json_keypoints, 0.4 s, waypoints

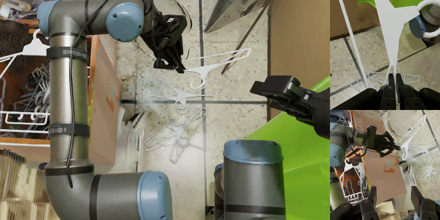R 255 -155 741, 46 48 -75, -22 -75 -62, 50. L 455 -12 415, -34 -50 -80, -90 43 11, 5. Camera 74 0 1211, 30 3 -95, 5 -100 -2
{"right": {"points": [200.0, -213.5, 830.6, 262.5, -129.0, 762.9, 247.0, -181.9, 719.1]}, "left": {"points": [496.1, 48.4, 510.7, 444.4, -6.6, 416.7, 466.4, -17.2, 414.0]}}

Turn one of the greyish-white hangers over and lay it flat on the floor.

{"right": {"points": [200.1, -213.6, 830.7, 262.4, -129.1, 762.8, 247.0, -182.0, 719.1]}, "left": {"points": [569.3, 20.2, 411.7, 522.7, -6.1, 303.8, 541.7, -7.0, 297.7]}}
